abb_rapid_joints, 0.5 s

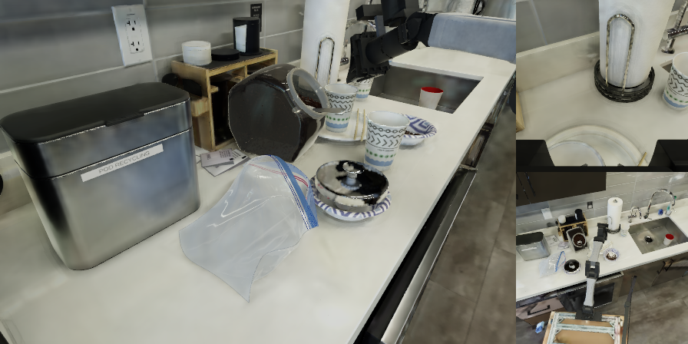R joints -5 136 135 -27 0 0, 647 -59 137, 88 -8 -47, -9 -100 0, 30. Camera 1 567 384, 75 -39 -53, -46 -89 1
MoveAbsJ [-5.3,136.0,135.2,-27.4,-0.2,0.2], vmax, fine, tool0;
g_MoveTo 30.1;

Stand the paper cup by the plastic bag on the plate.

MoveAbsJ [-5.5,109.0,108.9,-29.1,-0.8,-0.1], vmax, fine, tool0;
